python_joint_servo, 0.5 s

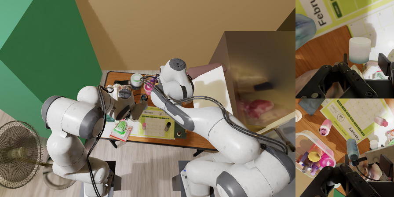R joints 14 -25 13 -142 12 126 -26, 389 -71 317, 10 15 -98, -71 71 3, 56. L joints -11 11 -12 -152 12 166 -97, 392 117 37, 5 -1 -100, -87 48 -5, 56. Camera -92 5 1207, 47 -1 -88, -1 -100 1
right.servo_j([0.250, -0.438, 0.234, -2.471, 0.214, 2.203, -0.448])
right.gripper.move(0.056)
left.servo_j([-0.200, 0.201, -0.204, -2.646, 0.212, 2.901, -1.696])
left.gripper.move(0.056)

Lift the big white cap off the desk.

right.servo_j([0.250, -0.438, 0.234, -2.471, 0.214, 2.205, -0.447])
left.servo_j([-0.227, 0.268, -0.169, -2.628, 0.246, 2.967, -1.725])
